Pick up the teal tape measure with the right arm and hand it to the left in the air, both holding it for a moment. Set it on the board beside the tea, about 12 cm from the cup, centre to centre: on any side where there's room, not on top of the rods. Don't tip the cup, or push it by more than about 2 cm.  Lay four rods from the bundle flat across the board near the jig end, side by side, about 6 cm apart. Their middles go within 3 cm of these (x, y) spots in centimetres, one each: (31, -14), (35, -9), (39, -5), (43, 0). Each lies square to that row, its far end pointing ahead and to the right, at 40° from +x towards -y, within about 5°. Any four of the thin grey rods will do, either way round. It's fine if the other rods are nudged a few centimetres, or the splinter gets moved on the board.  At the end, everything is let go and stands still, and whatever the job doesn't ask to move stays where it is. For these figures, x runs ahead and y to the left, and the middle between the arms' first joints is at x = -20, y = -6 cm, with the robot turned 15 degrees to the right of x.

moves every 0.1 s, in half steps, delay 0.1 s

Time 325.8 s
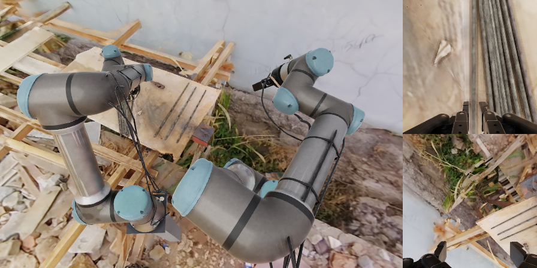C560 R565669407474582551411500455087 L401737444499600501400499494017

L502508468
L500506485
L500504494
hold
hold
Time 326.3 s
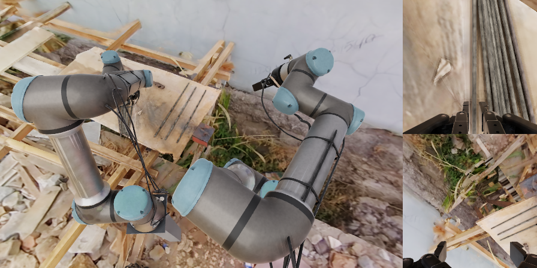C560 R565669407474582551411500455087 L402738439499600500400499494017

L498500506
L498498506
L498498504
L499500502
hold
hold
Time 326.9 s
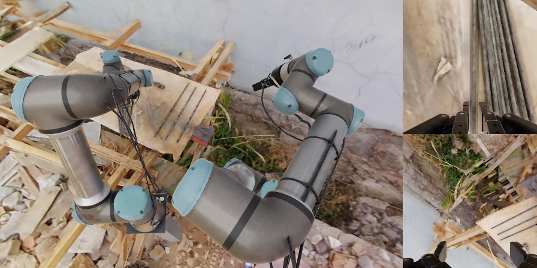C560 R565669407474582551411500455087 L402738440499600500400499494017

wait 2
L498512499
L498522499
L498526499
L499528497
L499522497
L499514497
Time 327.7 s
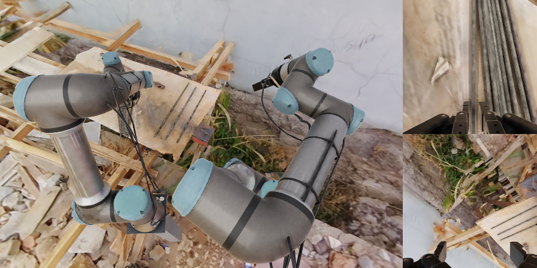C560 R565669407474582551411500455087 L401741440499600500400499494017

L500508500
L500504500
L500502500500500500483
L500502500500500500483
L500502500500500500483
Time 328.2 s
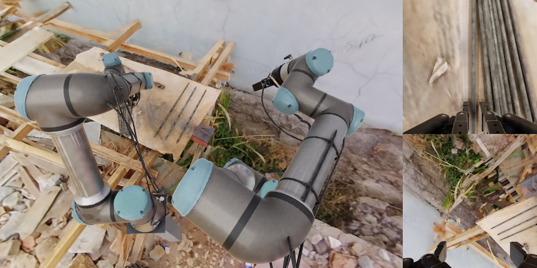C560 R565669407474582551411500455087 L401742440499600500400499494017

hold
L500500500500500500490
L500500500500500500495
L503482499500500500495
L503464499500500500495
L511446500
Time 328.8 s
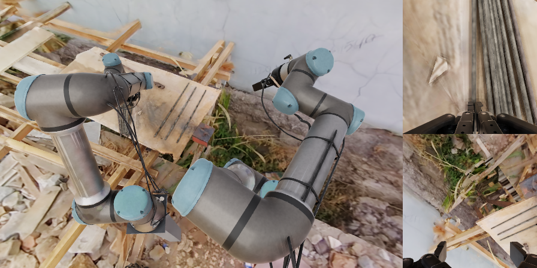C560 R565669407474582551411500455087 L401742440499600500400499494005

L516430502
L516442504
L512458503
L507474503
L506484502
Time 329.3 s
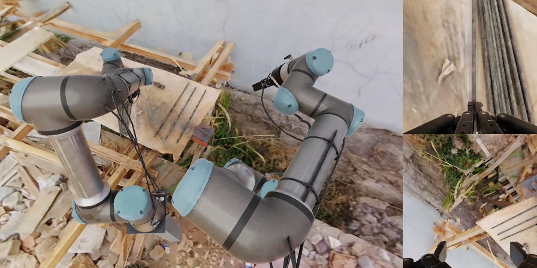C560 R565669407474582551411500455087 L403734440499600500400499494005

L503488503
L503492503
L501492503
L501496503
hold
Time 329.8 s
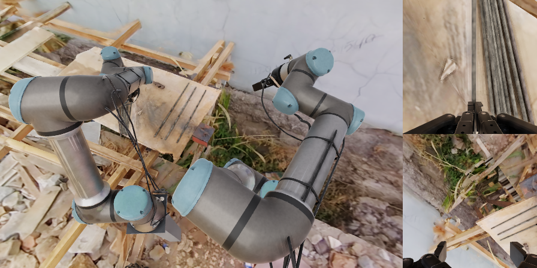C560 R565669407474582551411500455087 L403733440499600500400499494005

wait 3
L523502501498508499495
L547500502498516499495
L591500505498528499495
L630500506500540500495
L662500507500550500495
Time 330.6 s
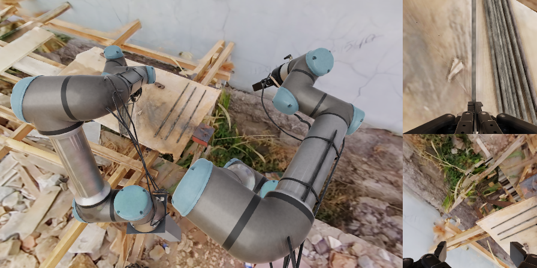C560 R565669407474582551411500455087 L410733441499600500400499501005

L685500508500558500495
L693502509500560500495
L695504510500560500495
L657526507500548500495
L620546504500538500495
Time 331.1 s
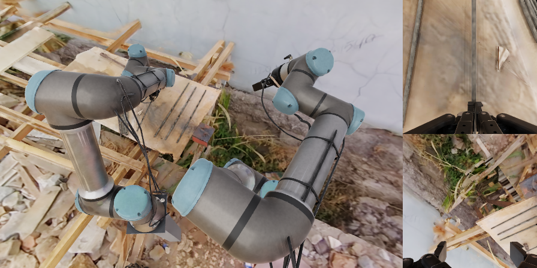C560 R565669407474582551411500455087 L438733443500600500405499530005

L575558501500524500495
L544562499497514501495
L522548498497508501495
L510534498
L503522497
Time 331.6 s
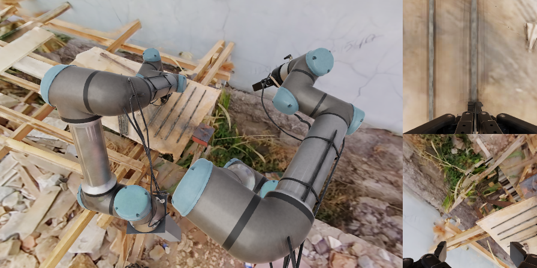C560 R565669407474582551411500455087 L447740443499600500408499540005

L501512498
L499508497
L499506497
hold
hold
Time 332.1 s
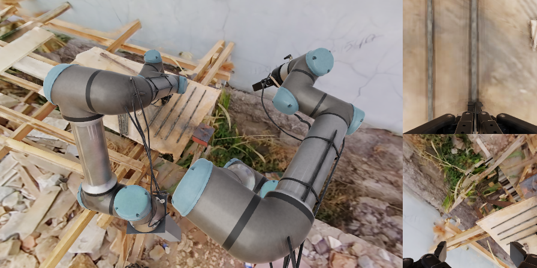C560 R565669407474582551411500455087 L447741443499600500409499540005

hold
hold
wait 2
L499498502501500498514
L499498502501500498513
L499498502501500498513
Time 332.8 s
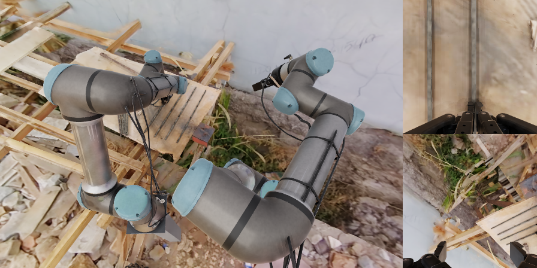C560 R565669407474582551411500455087 L447742443499600499409500541005

L499498502502498501513
L502476501502498501510
L502456501
L506416492
L511382483
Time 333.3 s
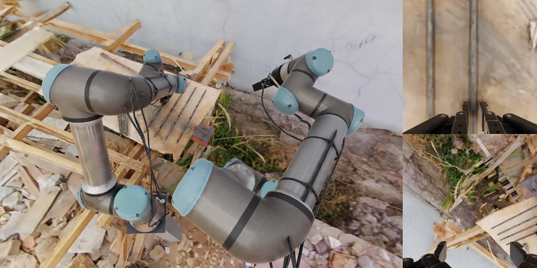C560 R565669407474582551411500455087 L447738443499600500408499540018

L518354466500500500540
L526336452500502500540
L531326441500502500540
L534322434500500500540
L534328434500500500540
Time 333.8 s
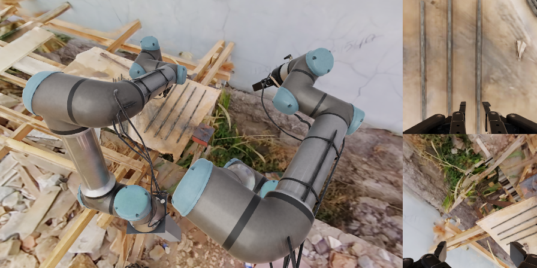C560 R565669407474582551411500455087 L450716437499600500408499540039

L533336436500500500540
L529364445500500500534
L523388455500500500530
L517424470500500500527
L510454480500500500517
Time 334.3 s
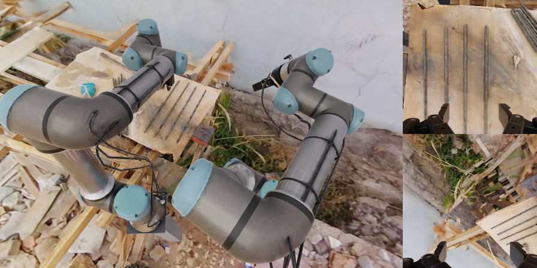C560 R565669407474582551411500455087 L455695429499600500408499540083

L506474490500500500505
L504486495
L503494497
L503496499
hold
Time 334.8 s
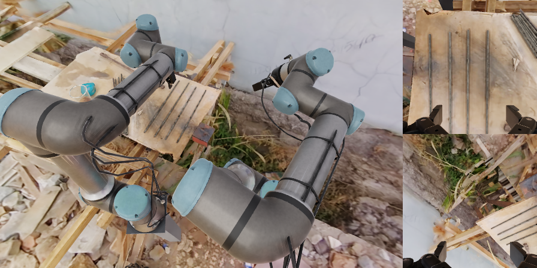C560 R565669407474582551411500455087 L455691427500600500408499540088

hold
hold
hold
hold
hold
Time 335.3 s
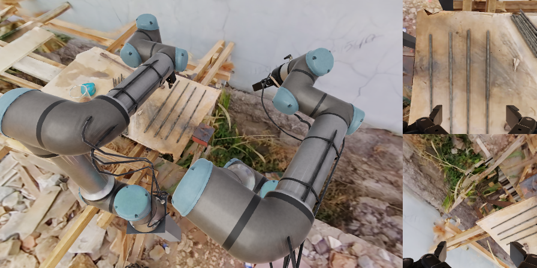C560 R565669407474582551411500455087 L456691427500600500408499540088

hold
hold
hold
hold
hold
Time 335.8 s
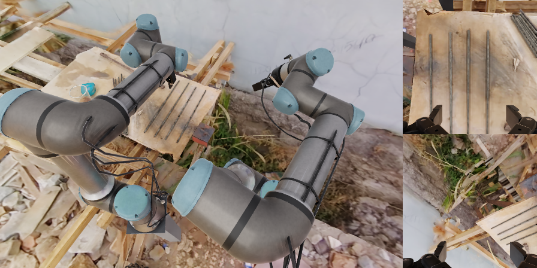C560 R565669407474582551411500455087 L456691427500600500408499540088

hold
hold
hold
hold
hold
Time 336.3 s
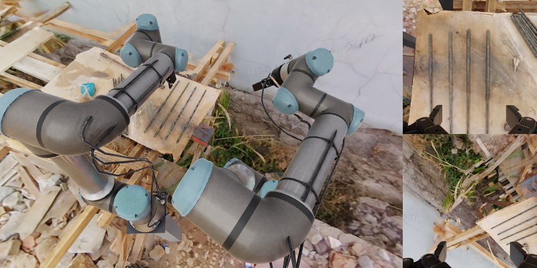C560 R565669407474582551411500455087 L456691427500600500408499540088

done
